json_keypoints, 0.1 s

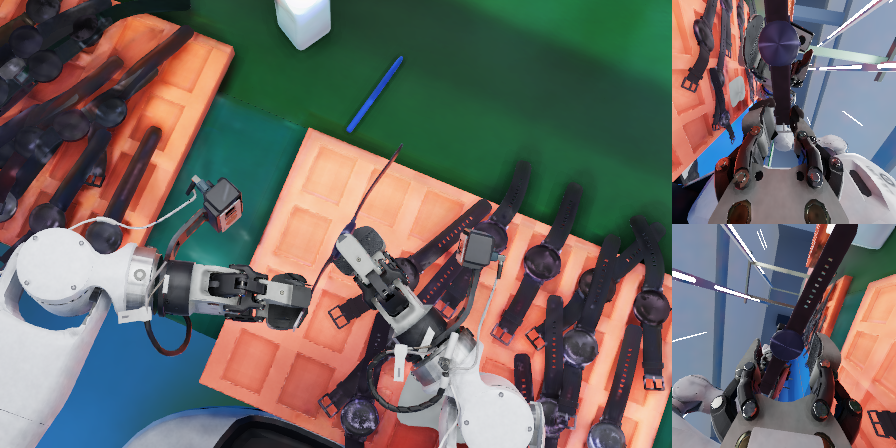R 401 48 171, 45 88 14, 24 3 -97, 67. L 321 68 184, 32 -94 -8, 15 -3 99, 18. Camera 237 -11 1181, 17 8 -98, 40 -91 0
{"right": {"points": [347.6, -57.6, 153.8, 390.9, 47.0, 212.6, 411.6, 49.9, 128.6]}, "left": {"points": [282.4, 181.2, 193.4, 324.1, 67.5, 202.8, 318.5, 68.6, 165.3]}}

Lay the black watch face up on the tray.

{"right": {"points": [348.1, -57.9, 153.3, 395.1, 47.6, 195.2, 407.2, 49.4, 144.1]}, "left": {"points": [282.4, 181.2, 193.5, 323.1, 67.7, 196.0, 319.6, 68.4, 172.3]}}
